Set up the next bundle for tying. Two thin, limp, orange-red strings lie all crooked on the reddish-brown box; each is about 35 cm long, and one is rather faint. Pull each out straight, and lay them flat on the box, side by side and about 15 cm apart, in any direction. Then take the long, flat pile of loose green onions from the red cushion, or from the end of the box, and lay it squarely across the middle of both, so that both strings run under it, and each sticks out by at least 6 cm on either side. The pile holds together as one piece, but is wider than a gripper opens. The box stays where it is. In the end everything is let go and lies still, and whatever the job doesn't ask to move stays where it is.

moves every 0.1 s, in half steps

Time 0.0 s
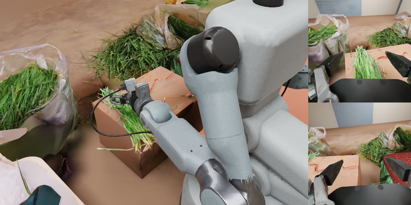C541 R547672528429528565568500574102e673643429 L468671465452527584587502549102e551646324

R496500500499488490495 L502500504490512501494
R494502501500474482495 L505502506482522502494
R491492507504470478490 L501490510480526504490
R489496507502470478493 L505492514480526504493
R485492507502470480490 L504490518480526504490
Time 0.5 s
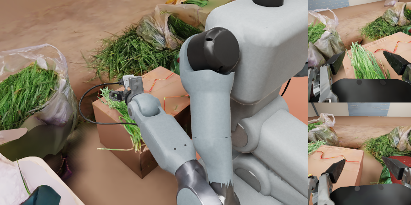C541 R545673527422541547549491587091e679640445 L471673467470542586595509530091e535645321

R489494509502470478493 L504494518480526504493
R489498509502470478490 L504492518480526504489e385482499
R487496511502470478493 L506494516480526504492e380472501
R487498509502470478490e510446628 L507496515478526504489
R487498509502470478493e507434632 L506500516478526502493
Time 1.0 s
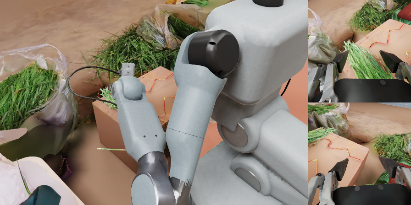C541 R542672529421556526521484597077e682631473 L473673470489557581599514504077e507638322

R491506507502470476490 L506498518480526502490
R489504507502470476493 L504500516478526504493e337390518
R487502507502470476490e474434609 L503504512476528504489e340372529
R487500509502470478493e468436604 L501504512476528504492
R491502511502470476490 L501504514478526504489
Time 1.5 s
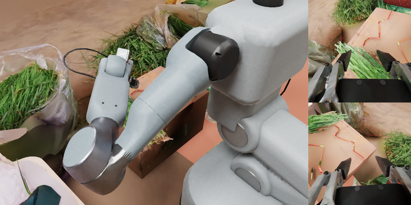C541 R540672529431572505489483598063e676617499 L477673474507572569596513477063e473615330

R491504511500472476493 L501502514478526504493
R487500511500472478490 L499500512478526504490
R485500511500472480493e438486562 L497500512478526504493
R485500509500470478490e431486561 L497500514476526504489e438410584
R487500511502470478493 L498500516476526504493e446414592
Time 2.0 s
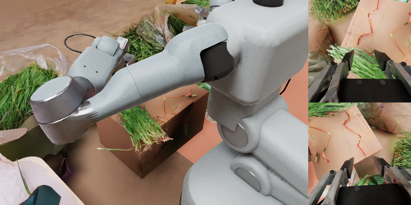C541 R538673531448585488460488591049e661614515 L480674476520584551588507453049e456596347

R487498507501484488495 L493498511484518506495e467440559
R489498507499486488493 L487496509488514505493
R492504503498478482494 L501502508482518502493
R488498505501482488500 L499498512486516501495e483464556
R491500507501482486493e455468534 L493498513488516503493
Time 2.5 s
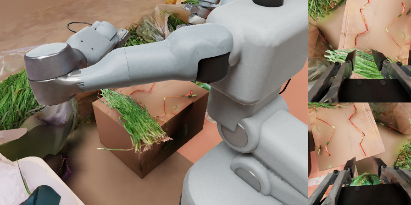C541 R535672532462590481444494583040e648613523 L480674478525590536579502439040e450585363

R492502505500476482493e442460540 L497502510484518504494
R491500507501482486495 L503498512488516503495
R497500506499494494500 L495498509496506502500e497474526
R500502504 L494502501e499480510
L496500500
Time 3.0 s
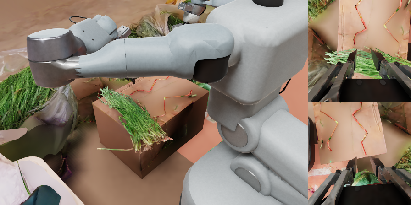C541 R534672533470593477437499577035e640608528 L480674479526592528574499433035e448581371

Re502492502
Re502490502
hold
hold
hold
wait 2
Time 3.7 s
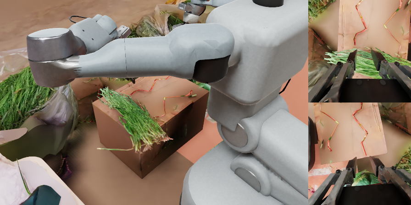C541 R534672533471593477436499577035e640608528 L480674479526592528574499433035e448580372

hold
R493514493504494498500 L503514514493510509500
R485528485507486493500 L507528527486522517500
R471542475507482493500 L510540541484526518500
R467550471507484493500e451488515 L504548546486522517500e511472619
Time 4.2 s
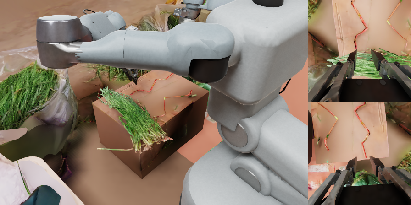C541 R531678531476595479430498571035e634609529 L482680485520597516563500423035e448578388

R476546476505488493500e461480516 L502544540489516513500e516472601
R482540482505488493500 L499538534491514513500
R481536486506490495500 L495538529491514513500
R482534484504492496500 L504534526491514511500
R487528485502494496500e473490507 L502530520493510509500e522484562
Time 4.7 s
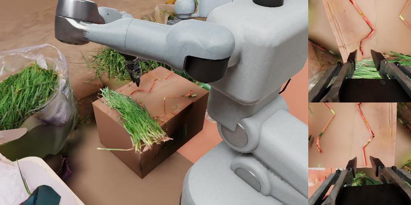C541 R526688527482597481424498565035e626607531 L484690493512599506552499415035e453575409

R489522489502494498500e479482508 L499522514495506507500e521478550
R493518495504492498500 L493518509495508509500
R493516495504494498500 L495514507495508507500
R493514495504494498500 L501514506495508507500
R493512495504494498500 L499514506495508507500e524478540
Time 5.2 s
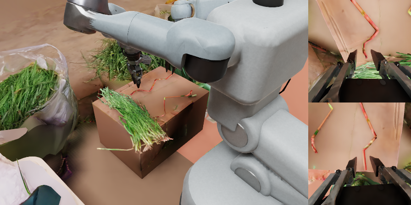C541 R524692526485597483421498561035e622605532 L484694495506600501546498411035e457572419

R495512494502494496500e480482506 L500516504495510507500e526476544
R495514494502494496500e479478508 L492514505495510509500
R496508500504496498500 L492510503497504506500
R498504498 L496504500
R498500496 Le505494506
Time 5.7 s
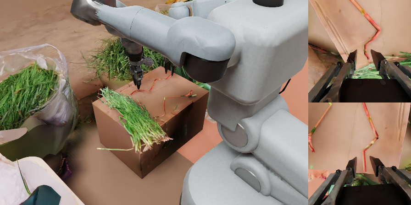C541 R524694525487598484419499559035e619603533 L484696496502600498542498409035e461569425

R498500496 Le505494506
R498500496
R498500496
hold
hold
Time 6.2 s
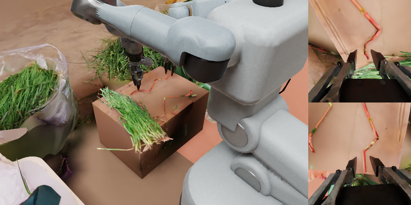C541 R524694525487598484419499558035e619603533 L483696496502600498542498409035e462568426

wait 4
R498510500500500500494 L502508498500500500494
R498516502500500500494 L502516498500500500494
R500520502500500500488 L504520496498500498488
R502516502500500500488 L502514496498500500488
R500514500498500500490 L500512496500500500489e507492511
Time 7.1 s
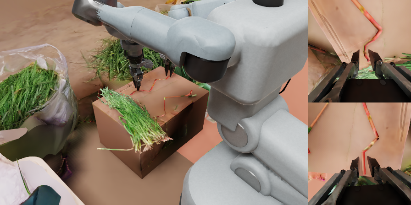C541 R523697525487598485419498558020e618604533 L484699496502600498542497409021e462569426

R500514500498502500495e494492503 L500514496500500500494e509492511
R500514502e494490503 L497512494
R502510504 L500508498
R500506504 L502508498
R500506500 L500508498
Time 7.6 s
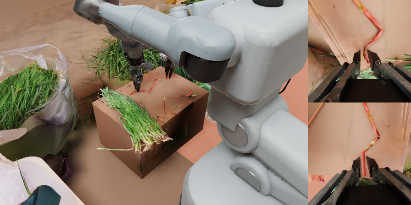C541 R523699525486598484419498559017e617603533 L484701495502600498542497409018e463569428

R500506500 L500506498
R500506500 L500504498e507494507
R500506500 L500504498e507494507
R500506500 L500504498
R502506500 L500504498
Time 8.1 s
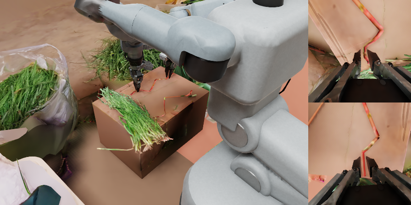C541 R523699525486598484419498559016e617603533 L484701495502600498542497409017e463568429

R502506500 L502504498
R502506500 L502504498
R502506500 L502504498
R502506500 L502504498
R502506500 L500504498
R502506500 L502504498
R502506500 L502504498
R502506500 L502504498
R502502500500500500494 L500502498500500500494
R502500500500500500494 L502500498500500500494
R502502500 L502502496500500500494
R502504500 L502504496
R502506500500500498494 L502504496498500498494
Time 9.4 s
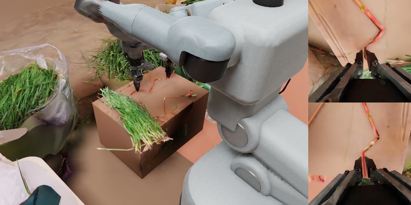C541 R523699525486598484419498559008e617603533 L483701496502600499542498409009e464568429

R502506500500500498495 L502504496498500498494e509490509
R502506500500500500495 L502506496498498500495e509490511
R504506502 L499506494
R504498502e500486504 L501498494
R504492502e500482504 L501490494
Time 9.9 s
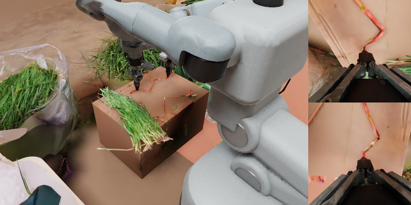C541 R523699525486598484419498559001e617602533 L484702496502600498543497410001e465567430

R505490510500506498504 L491488495
R504490518500512498500 L482488502
R505494528500514500500 L470492503500502500500
R501494532500512500500 L467492507
R501496530500510500500 L467494507
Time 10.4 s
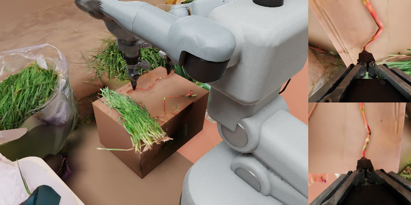C541 R523698529486598485424499565001e617601534 L479700496502600497541496409001e464566429

R502498518 L478494504
R500498516500506500500 L480496502
R502498516500508500500 L482496502
R502498518500510500500 L480496504
R501498512500506502500 L486498503
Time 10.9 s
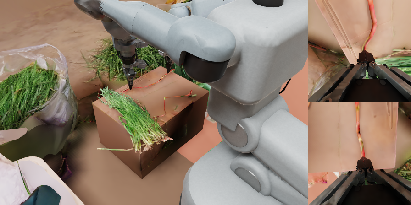C541 R523697532485598486428498569001e618601534 L475700496502600497542497409001e464566429

R501500512500508500500 L486498503
R503502512498512500500e504492502 L486500501
R501502512498514500500e504492502 L488500501
R505502514500514500500 L490500499500502500500
R505502508500510500500 L494500499
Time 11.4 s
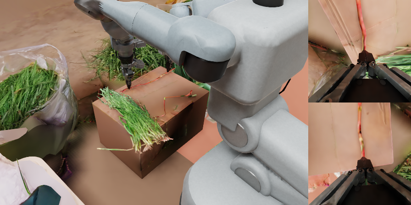C541 R523697534483598487435499576001e618600534 L474700497502600497541497409001e464566429

R504500502 L494498501
L496498500
hold
hold
hold
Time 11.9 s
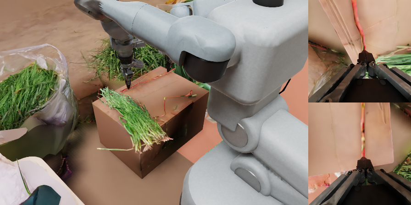C541 R523697534483598488435499576001e619600534 L473700497502600497541497409001e464566429

hold
hold
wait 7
R500506500 L500504500
R498510500 L502510502
R498510500 L502510500
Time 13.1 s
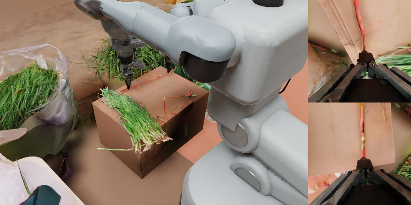C541 R523698534483598487436499577001e619601534 L473701497502600497541497409001e464566429

R498508500 L500508500
R496504498500498500514 L500504500500500500507
R496502498500498500507 L500504500500500500507
L500502500500500500506
R498500496
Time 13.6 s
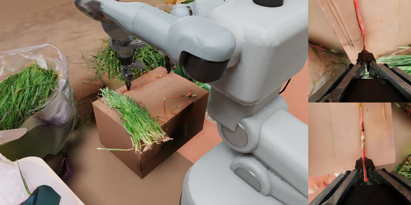C541 R523699535483598487436499577006e619601533 L473701497502600497541497409003e464567429

R498500496
hold
hold
hold
R498500500502500500505 L500500502500500500506
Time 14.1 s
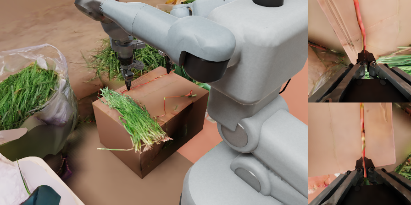C541 R523699534483598487435499576005e619601533 L473701497502600497541497409004e464567429

R500500500500500500505 L500500502500500500506
L500500500500500500505
hold
hold
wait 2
R500498502500500500505 L502498500500500500505
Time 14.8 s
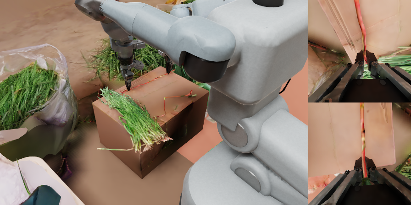C541 R523699534483598487435499576009e619601534 L473701497502600497541497409009e464567429

R500496502500500500505 L502496500500500500505
R500486502502502500507 L500486500500500500508
R500474500502500500505e501474506 L500474500500500500505
R505468485500498502500e515470505 L513468487504496498500e483484469
R514470477500496504500 L526468473505494493500e476482454
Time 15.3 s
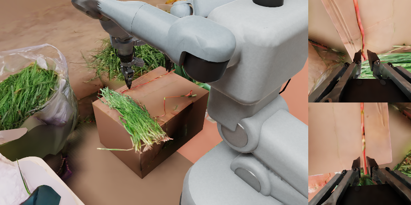C541 R523694533483598488435498576017e620597534 L474697495503600499543498410016e462564426

R526480459 L544480456503494492500
R529486447498498504500 L553486449501496494500
R527490441498496504500 L559490442501496494500
R518496460 L539494462
R516496460 L539496462502498496500
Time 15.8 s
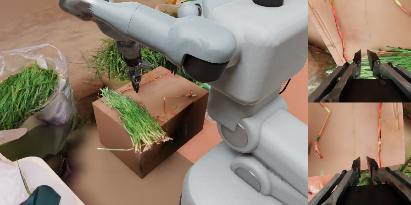C541 R530692523481597487434497575017e629596533 L484694484507600501546498411016e458561416

R524496454498498504500e528486497 L544498456504496496500e498476478
R531498441e536486497 L555498443501496494500e498472476
R523500464 L532500459
R520500460 L534502459500498496500
R528504453500498502500 L542502452502496496500e498482482
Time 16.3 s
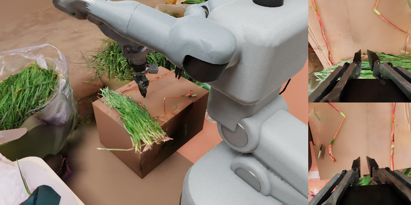C541 R535691512478597486434496575017e634592533 L494694475510599504550498413016e456558410

R537504446500496502500e522468498 L554502439501496494500e500478482
R523504464 L532500459
R521504464500496502500 L534504459500498496500
R524504456 L542506454502496496500e501486492
R534508438498498502500 L556508438501496494500e503484494
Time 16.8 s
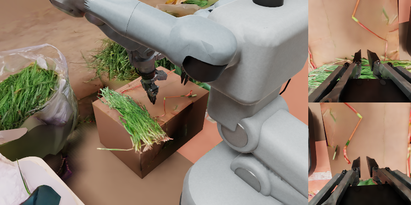C541 R541693501476596485433495574017e637587533 L504695464514599507552498415016e456555407

R523504464 L532506457
R523506468498496500500 L531506463500498496500
R519508468 L529508467502494496500e504488502
R520510462498498502500e506488499 L536510458501494494500e509482509
R514506475 L517506472
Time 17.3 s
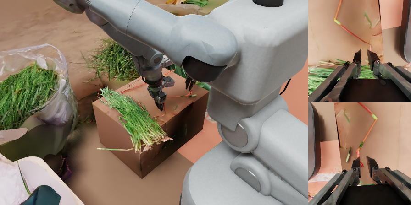C541 R546695493475596484432495573017e639585532 L512697456517598509555498417016e457552407

R511506485500498502500 L512508479500498498500
R509510487500498504500 L513510485502496496500e507492511
R510512483e494484503 L516512478501496494500e509490513
R509510487e486476505 L506508483
R504508496 L501510492
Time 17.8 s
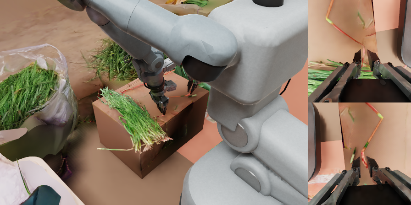C541 R547697491474595484431493572017e638583533 L515699453519598511557498418016e458551409

R502512498 L502514498
R500512498 L500514498e510498525
R500512498e480484506 L498512498e512492525
R500512498e476478506 L494510499
R502510500 L494510501
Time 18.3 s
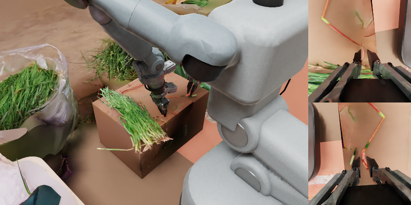C541 R547699490473595483431493572017e635580534 L515701452520597510556497417016e459551412

R502512500 L494512501
R502512500 L496512500
R502512500e488492503 L496510498e505502512
R502512500e488492503 L496510498
R504512502 L496510498
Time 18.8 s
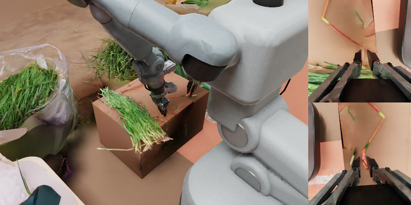C541 R547699490473595483431493572017e634579534 L515701452520597510556497417015e460551413

R504512502 L496510498
R504512502 L496510498
R504512500 L496510498
R504512500 L496510498
R504512502 L496510498
R504512502 L496510498
R504512502 L496510498
R504512502 L496510498
R504512502 L496510498
R504506502 L496506498
R504502502 L496500498
R504502502500498500494 L496498498498498500495
R504502500500498500494e482474504 L496498498498498502495
R504504502500500500494e476470504 L496502500
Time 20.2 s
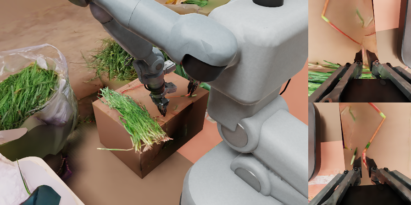C541 R547699490473595482431494572012e633577534 L515701452519598510557497418012e460550413

R502504504 L498504502
R502504504502500498494 L500504500500500500494
R500506504502500498494 L500504500500500500495e507494509
R500506504502500500495e476478502 L500504498500500498495e507494511
R498506504e472472503 L498504498
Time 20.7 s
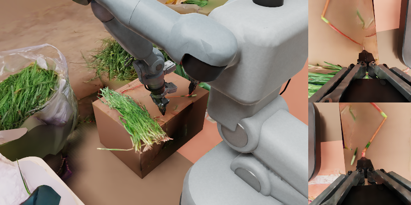C541 R547699490473595483431494572001e630574534 L515701453520597511557498418001e461550415

R500500500500500500500 L500500500
R500500500
hold
hold
hold
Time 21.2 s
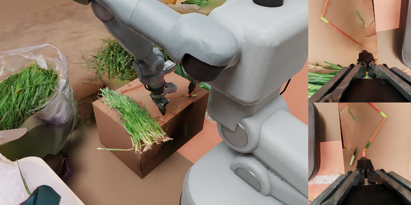C541 R547699490473595483431494572001e628572534 L515701453519598510557497418001e461550415

Re510512499
Re512514499
hold
hold
hold
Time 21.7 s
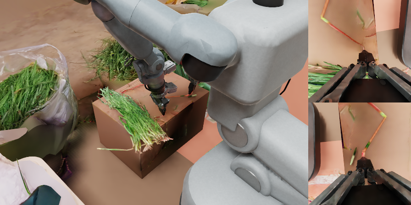C541 R547699490473595483431494572001e630573534 L515701453519598510557497418001e461550415

R502496502 L498496498
R504492504502502500500 L496494498502498500500
R505490514502508500500 L489492509
R504488520500512502500e508476495 L484492518
R506490538500512502500e512470495 L469492537
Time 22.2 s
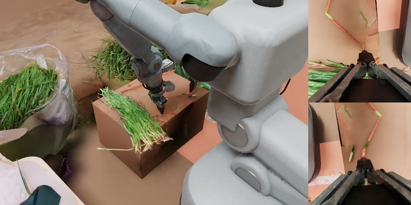C541 R548698493473595485435494576001e632571534 L513700454520597510558497418001e461548414

R511494549500512500500 L460494548502498502500
R505498536500508500500 L471496537
R505498532500508502500 L477498530
R507496529500508502500e508482495 L479500530
R507498535500508500500e504478496 L473498535
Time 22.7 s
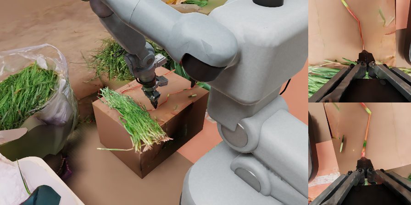C541 R551697502471595486442494581001e636567532 L506699462519598511559498419001e462548415

R502498522 L482500522e494508497
R502500518502506500500 L486500517500498500500e493510495
R503498514500508502500 L489500515
R504498516500508502500e502486498 L488500517
R501498512e492482499 L491500513
